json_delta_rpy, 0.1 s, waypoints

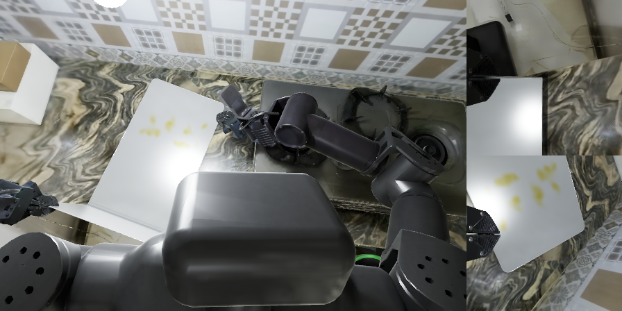R 439 84 179, 42 52 -75, 78 -62 1, 0. L 97 495 294, 2 5 -100, 97 -26 1, 3. Camera 86 10 959, 28 2 -96, 9 -100 0

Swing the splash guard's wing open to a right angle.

{"right": {"position": {"x": -3.7, "y": -13.8, "z": 10.0}, "rotation": {"roll": -0.1, "pitch": 0.2, "yaw": -0.1}}, "left": {"position": {"x": 8.2, "y": 16.9, "z": 5.1}, "rotation": {"roll": 1.3, "pitch": 0.0, "yaw": -3.1}, "grip": 0.00}}
